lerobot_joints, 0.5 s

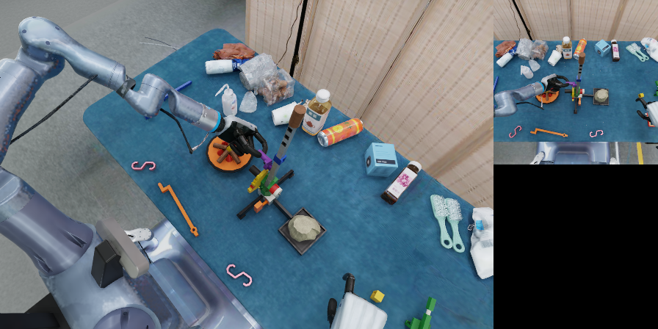R joints 20 -72 -9 -80 -90 95 -1, 357 -330 170, 39 52 -76, 77 27 58, 52, tips -10 90 125, -22 133 145, -24 79 88, -41 80 80, -57 82 66. L joints -60 -72 -36 -88 -62 18 47, 465 21 191, 1 -100 -4, 76 3 -64, 14, tips -1 99 115, 19 113 146, 19 78 80, 37 82 73, 54 83 64. Camera 181 -221 850, 32 34 -89, 73 -68 0
{"right_j1.pos": 20.2, "right_j2.pos": -72.1, "right_j3.pos": -9.0, "right_j4.pos": -80.2, "right_j5.pos": -89.7, "right_j6.pos": 95.3, "right_j7.pos": -0.7, "right_grip.pos": 54, "right_thumb_x.pos": -10.1, "right_thumb_y.pos": 90.3, "right_thumb_z.pos": 125.4, "right_index_x.pos": -21.9, "right_index_y.pos": 132.9, "right_index_z.pos": 145.1, "right_middle_x.pos": -23.6, "right_middle_y.pos": 78.7, "right_middle_z.pos": 88.1, "right_ring_x.pos": -41.3, "right_ring_y.pos": 80.4, "right_ring_z.pos": 79.6, "right_little_x.pos": -56.7, "right_little_y.pos": 82.5, "right_little_z.pos": 65.6, "left_j1.pos": -59.6, "left_j2.pos": -71.9, "left_j3.pos": -35.6, "left_j4.pos": -87.8, "left_j5.pos": -62.4, "left_j6.pos": 18.2, "left_j7.pos": 46.7, "left_grip.pos": 15, "left_thumb_x.pos": -1.0, "left_thumb_y.pos": 99.0, "left_thumb_z.pos": 115.1, "left_index_x.pos": 18.9, "left_index_y.pos": 112.9, "left_index_z.pos": 145.8, "left_middle_x.pos": 18.9, "left_middle_y.pos": 77.8, "left_middle_z.pos": 80.2, "left_ring_x.pos": 36.8, "left_ring_y.pos": 81.5, "left_ring_z.pos": 73.4, "left_little_x.pos": 54.2, "left_little_y.pos": 82.6, "left_little_z.pos": 64.4}

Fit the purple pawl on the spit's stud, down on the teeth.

{"right_j1.pos": 20.2, "right_j2.pos": -72.1, "right_j3.pos": -9.0, "right_j4.pos": -80.2, "right_j5.pos": -89.7, "right_j6.pos": 95.3, "right_j7.pos": -0.7, "right_grip.pos": 51, "right_thumb_x.pos": -10.2, "right_thumb_y.pos": 90.2, "right_thumb_z.pos": 125.6, "right_index_x.pos": -21.9, "right_index_y.pos": 133.1, "right_index_z.pos": 145.1, "right_middle_x.pos": -23.6, "right_middle_y.pos": 78.7, "right_middle_z.pos": 88.1, "right_ring_x.pos": -41.2, "right_ring_y.pos": 80.4, "right_ring_z.pos": 79.4, "right_little_x.pos": -56.7, "right_little_y.pos": 82.5, "right_little_z.pos": 65.6, "left_j1.pos": -32.4, "left_j2.pos": -96.3, "left_j3.pos": -55.8, "left_j4.pos": -97.8, "left_j5.pos": -3.4, "left_j6.pos": 26.6, "left_j7.pos": 42.4, "left_grip.pos": 0, "left_thumb_x.pos": -0.9, "left_thumb_y.pos": 98.9, "left_thumb_z.pos": 115.5, "left_index_x.pos": 18.9, "left_index_y.pos": 112.9, "left_index_z.pos": 145.8, "left_middle_x.pos": 18.9, "left_middle_y.pos": 77.8, "left_middle_z.pos": 80.2, "left_ring_x.pos": 36.8, "left_ring_y.pos": 81.5, "left_ring_z.pos": 73.4, "left_little_x.pos": 54.2, "left_little_y.pos": 82.6, "left_little_z.pos": 64.4}
